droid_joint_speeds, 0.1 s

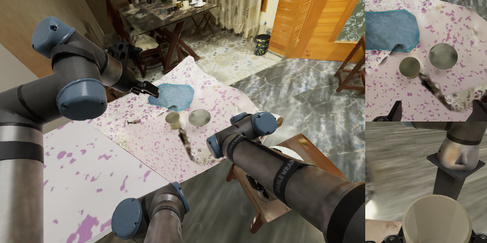R joints -41 -113 -103 -109 94 175, 298 -136 125, -59 -58 -57, -75 65 11, 67. L joints -44 -54 -109 -86 69 41, 378 366 459, 49 0 -87, 1 -100 0, 87. Camera 70 2 785, 51 41 -75, 41 -89 -20

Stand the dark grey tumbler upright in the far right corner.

[0.02, 0.05, -0.06, 0.01, -0.02, 0.07, 0.69, 0.00, 0.00, 0.00, 0.00, 0.00, 0.00, 0.00]
